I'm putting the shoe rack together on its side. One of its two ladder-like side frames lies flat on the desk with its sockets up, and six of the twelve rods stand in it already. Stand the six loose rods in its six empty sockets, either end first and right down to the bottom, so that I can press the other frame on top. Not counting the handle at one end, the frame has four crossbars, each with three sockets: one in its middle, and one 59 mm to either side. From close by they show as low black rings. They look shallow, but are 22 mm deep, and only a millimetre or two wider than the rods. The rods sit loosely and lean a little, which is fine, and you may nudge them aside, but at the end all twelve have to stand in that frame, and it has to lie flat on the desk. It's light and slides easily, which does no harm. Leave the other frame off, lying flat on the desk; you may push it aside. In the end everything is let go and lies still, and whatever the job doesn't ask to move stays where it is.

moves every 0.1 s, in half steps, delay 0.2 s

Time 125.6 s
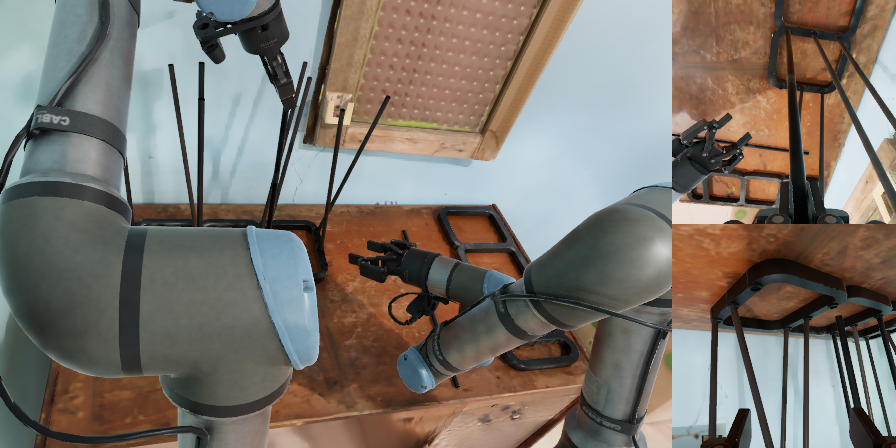C544 R559692427433548557430487430066 L505614437540591514467500594012

R645576487466532465500
R642572474468528468500
R633564466470526470500
R623554459472522472500
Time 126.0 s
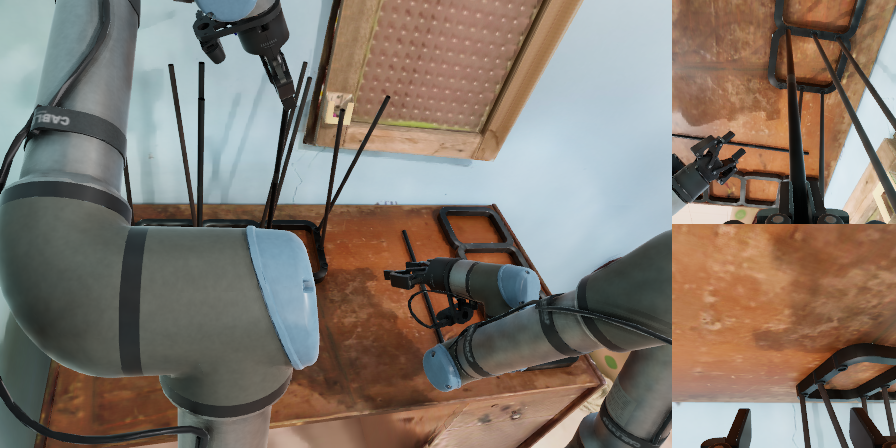C544 R584706426458572555415491448066 L505614437540591514467500594012

R607546458476520476500
R589536460481516481500
R567528467485512485500
R540516479491506491500
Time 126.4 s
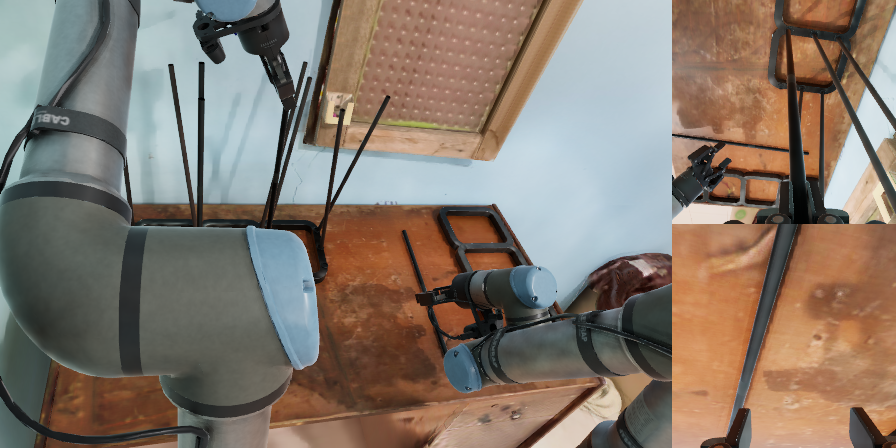C544 R604714419477585547408498460066 L505614437540591514467500594012

R517508489496502496500
R506502496
hold
hold
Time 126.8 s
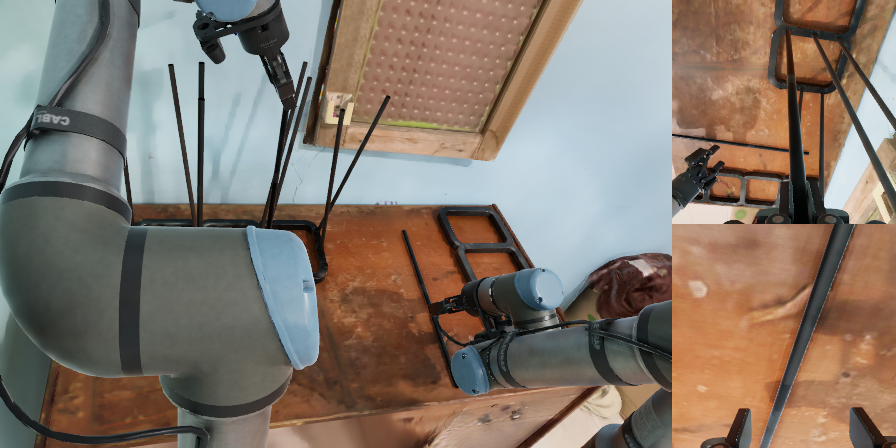C544 R610716416482588544407500463066 L505614437540591514467500594012

hold
hold
R500508500488506497468 L500504502
R500514500478512494468 L500506504
R500510500480510495470 L500506504
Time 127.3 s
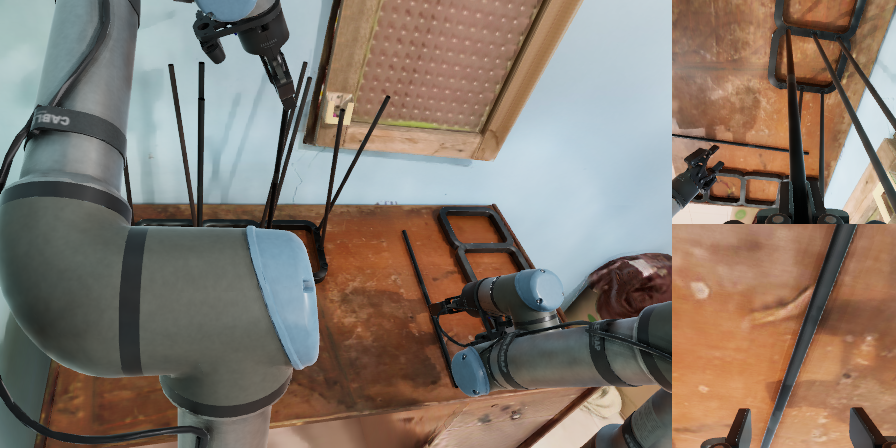C544 R610717416483589543407500463064 L505614437540591514467500594012

R500508498482508495487 L500506502
R500510498480508495500 L500506502
R498508500480510495500 L500506502
R500508500482510495500 L502502500
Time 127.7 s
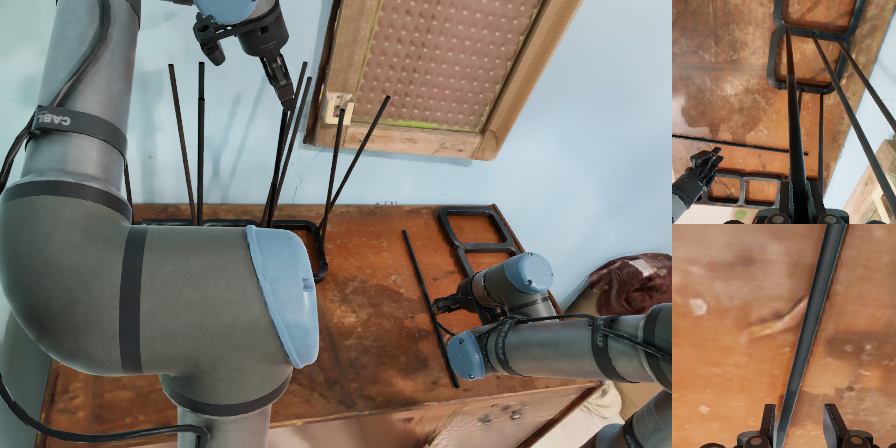C544 R610719415489594531405499469035 L505616438540591514467500594012

R500510498482510495500 L502504500
R500510500480510495500 L502506500
R500508500488506497500
R500506500490504497500
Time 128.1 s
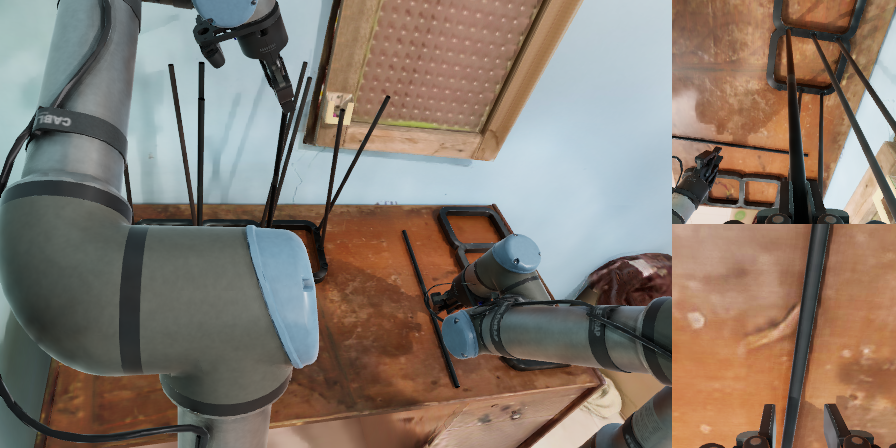C544 R610720415494598521403499476035 L505617438540591514467500594012

R500508498488506497500 L502498498
R500508498484508497500 L504500498
R500508498486508497500
R500506500490504497500 L502502498
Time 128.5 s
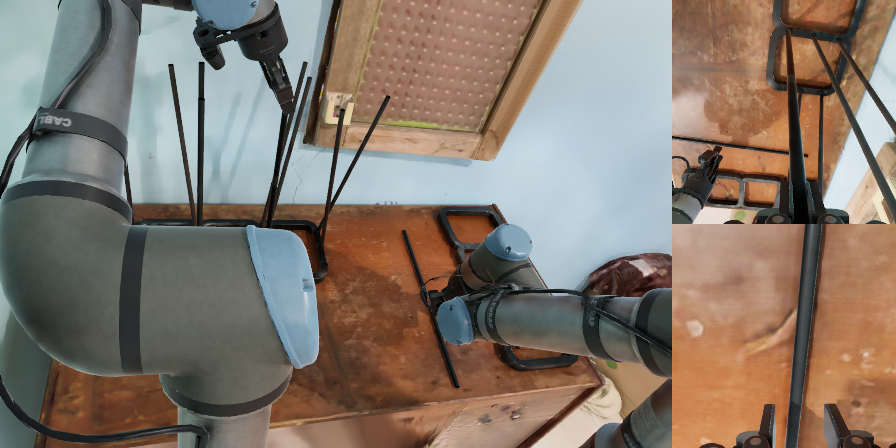C544 R610721415496599513402499479035 L505617438540591514467500594012

R500506500490504497500
R500506500490504497500
R500506498488508497500
R500508498486508497500 L500500500
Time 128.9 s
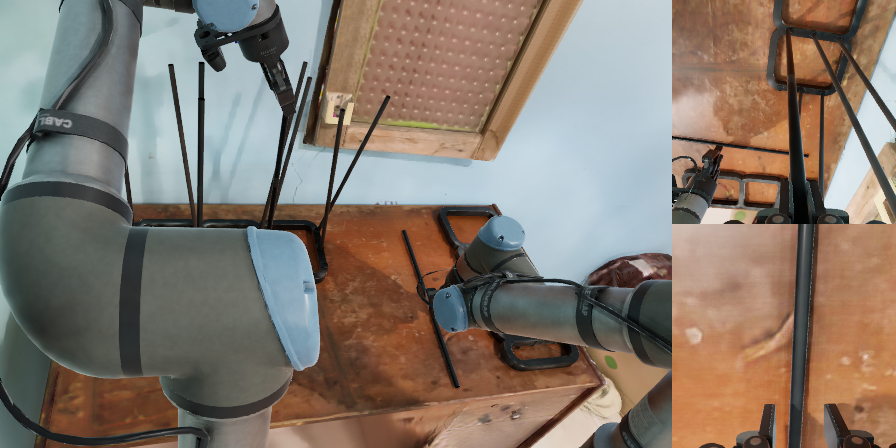C544 R610722415498600507402500482035 L505617438540591514467500594012

R500506498488506497500
R500506500492502499500
R500506500
R500508500
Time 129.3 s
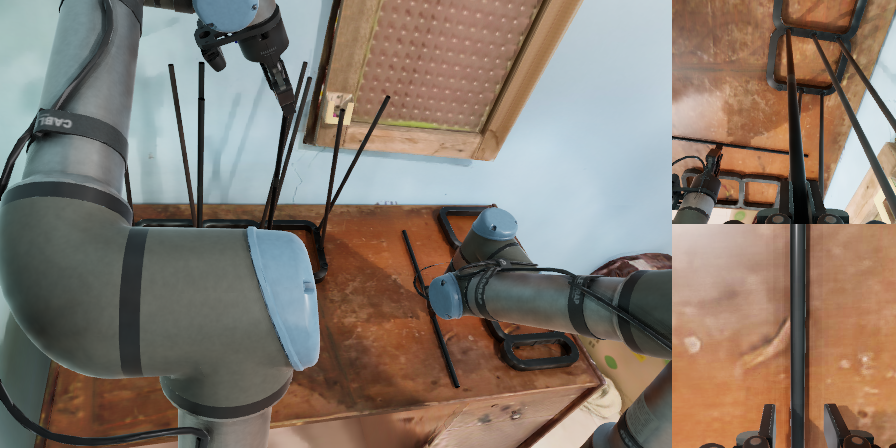C544 R610723415500600500401500485035 L505617438540591514467500594012

R500508500
R500506500
R500504500
hold
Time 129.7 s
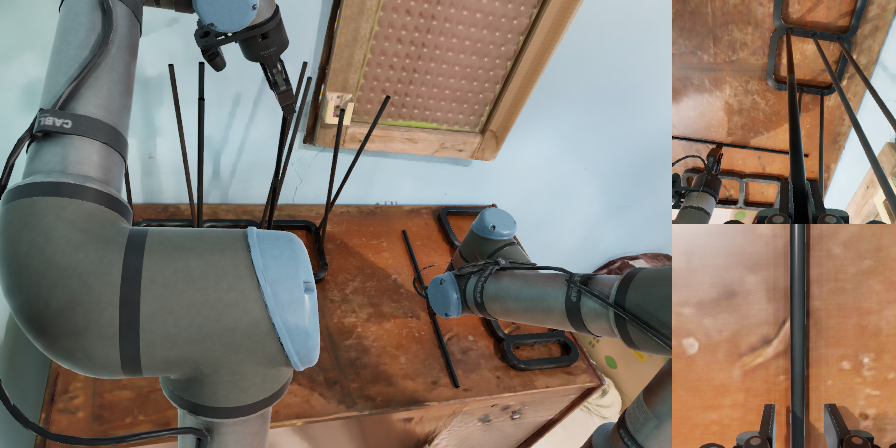C544 R610724415500600500401500485035 L505617438540591514467500594012

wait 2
R500504500 L500502502
R500506500 L502502502
R500510500
R500510500 L502504500
R500508500 L500504500
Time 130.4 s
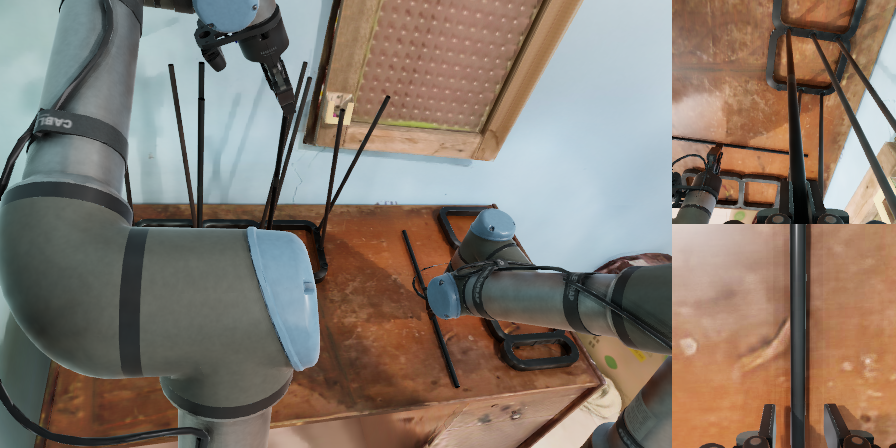C544 R610725415500600500401500485035 L506617438540591514467499595012

R500506500 L500504500
R500506500 L500502500
R500506500 L500502500
R500506500 L500504500
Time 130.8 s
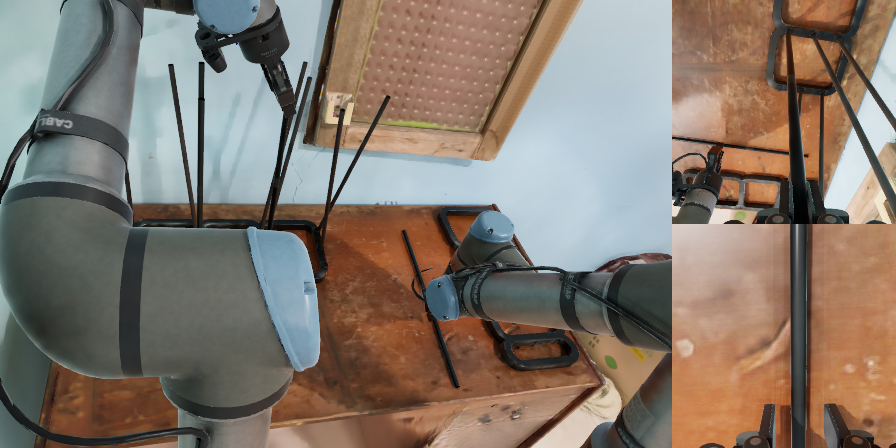C544 R610727415500600500401500485035 L506618438540591514467500594012

R500506500 L502502500
R500506500 L502504500
R500506500
R500506500
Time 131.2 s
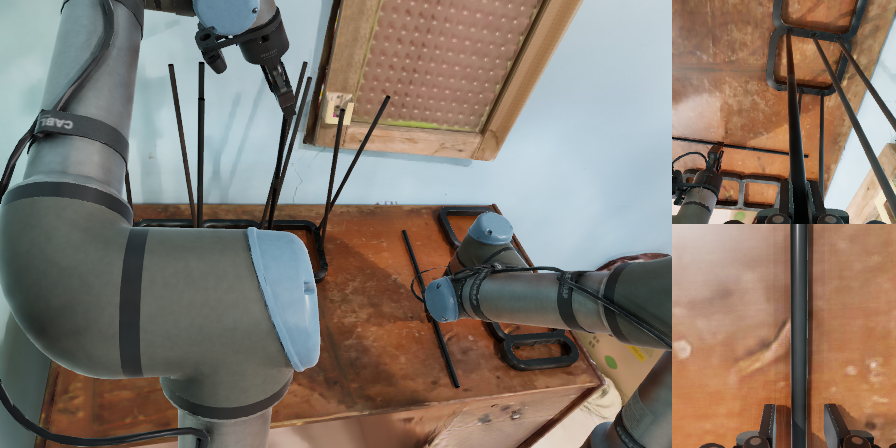C544 R610728415500600500401500485035 L506618438540591514467500594012

R500506500 L500504500
R500504500 L500504500
R500504500 L500506500
R500504500 L500506500
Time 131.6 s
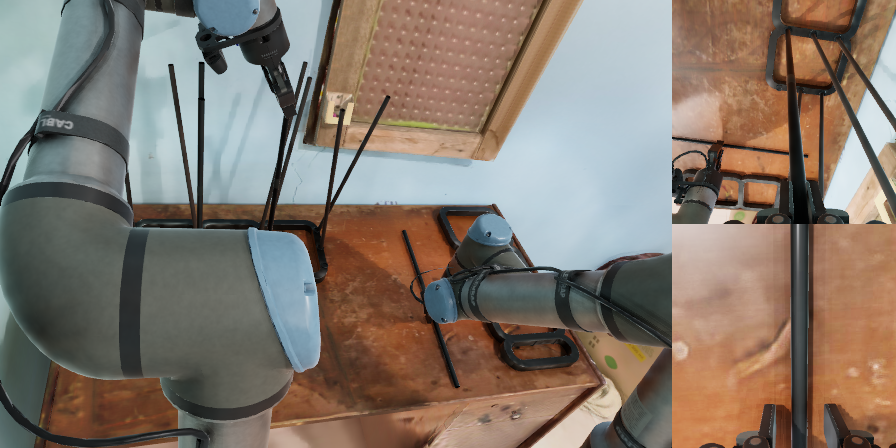C544 R610729415500600500401500485035 L506618438540591514467499594012

R500504500 L500506500
R500504500 L500506500
R500504500 L500506500
L502506502
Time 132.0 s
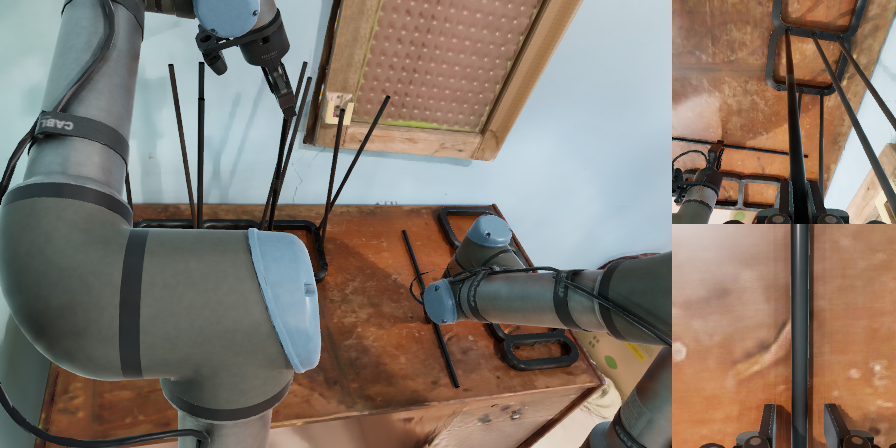C544 R610729415500600500401500485035 L506619438540591514467500594012

R500502498 L500504502
R500504498 L500504500
L498504500
L498504500
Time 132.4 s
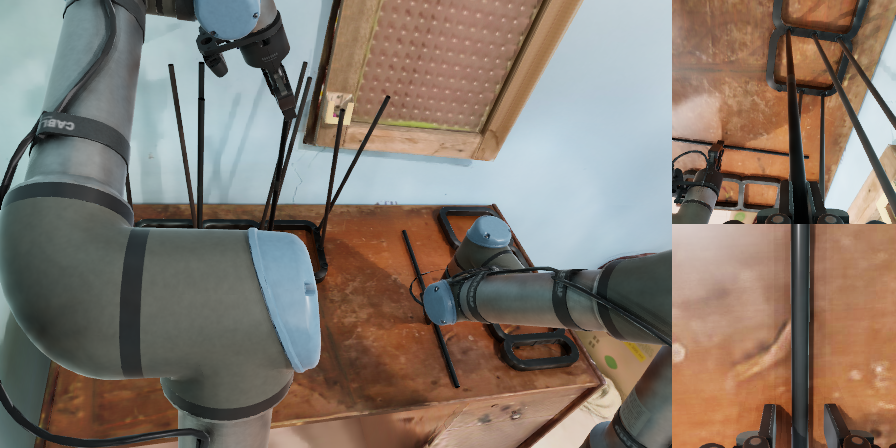C544 R610730415500600500401500485035 L506620438540591514467500594012

L498502500
hold
hold
hold
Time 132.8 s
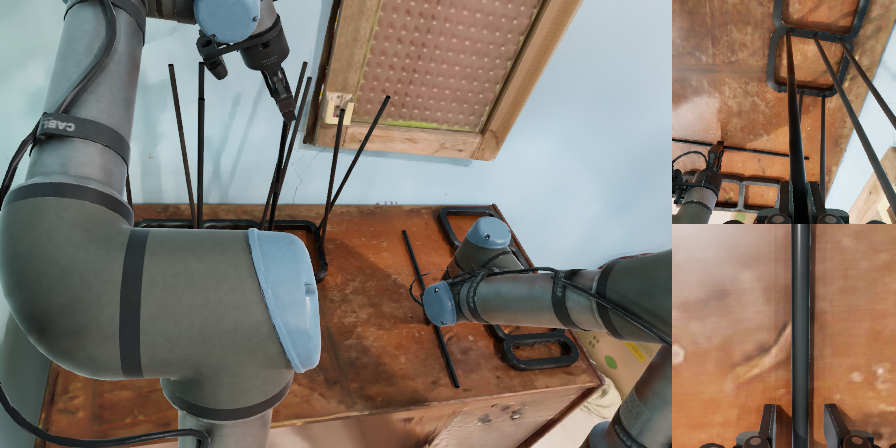C544 R610730415500600500401500485035 L506621438540591514467500595012

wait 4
R500500500500502500466 L500504500
R500500500500502500466 L500508500
R500500500500500500468 L500510500
R500500500500500498484 L500510500
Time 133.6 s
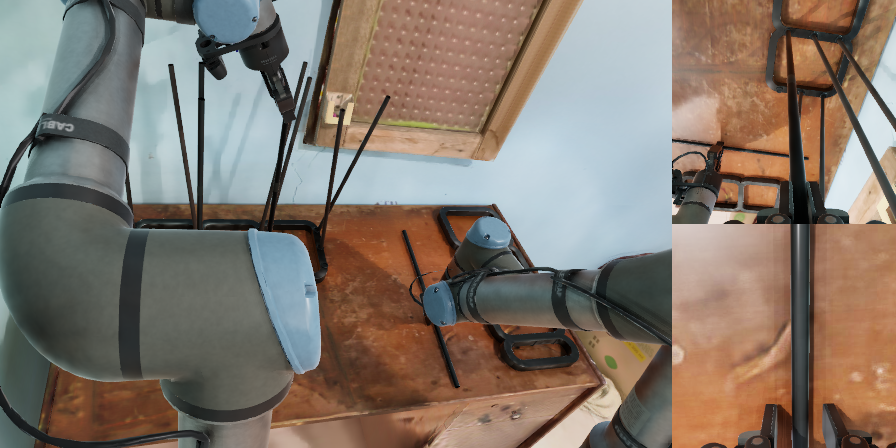C544 R610730415500600500401500486017 L506622438540591514467500594012

R500500500500500498490 L500510500
R500500500500500500490 L500508500
R502494500500500500490 L500508500
R500490500 L500506500
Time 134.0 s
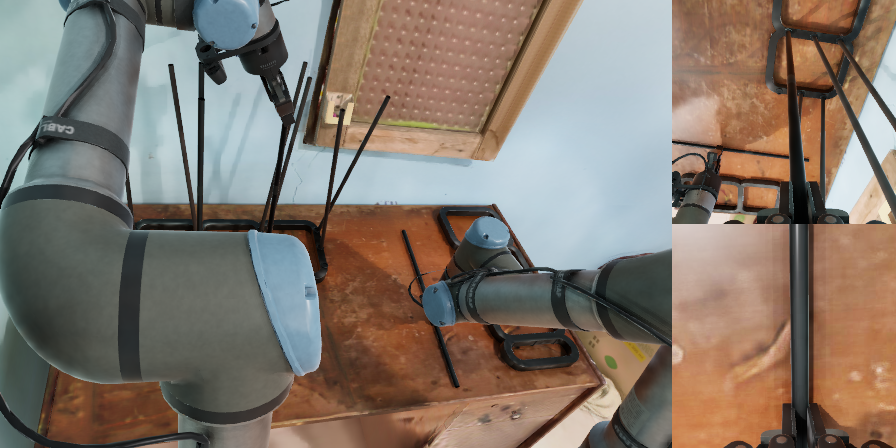C544 R610730415500600500401500486011 L506623438540591514467500594012

R502480500 L500506500
R500474502 L500506500
R500466504 L500506500
R500466506 L500506500
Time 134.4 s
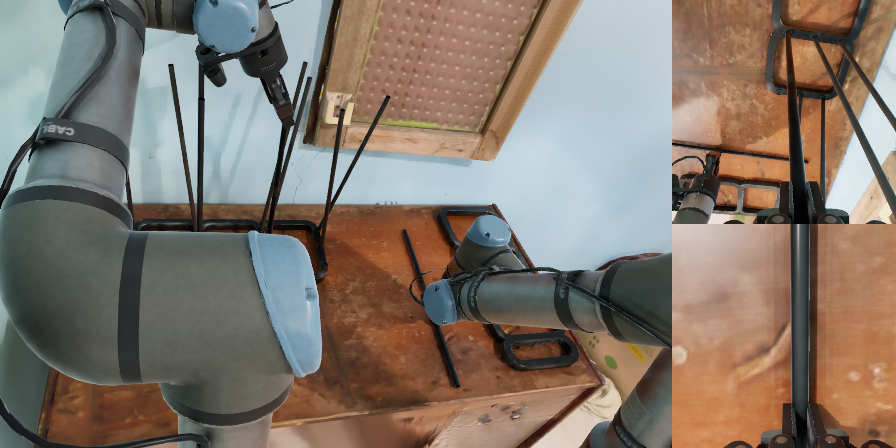C544 R610728414500600500401500486011 L506624438540591514467499594012

R499464508508496503490 L500506500500502500534
R499464508516494507490 L500506500500502500534
R499464510521490510490 L500506498498502500534
R497466510521490510490 L500500500498500500523
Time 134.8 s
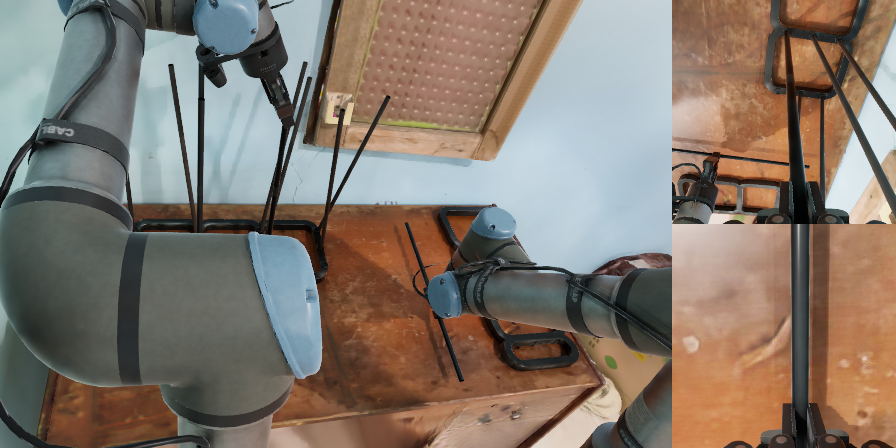C544 R610722415499600503401499484011 L506624438540590514468499595022

R497466510521490508490 L500490500500500500512
R499466508521490510490 L500480502
R499464510521490510490 L500472500
R499466510521490510490 L500466500
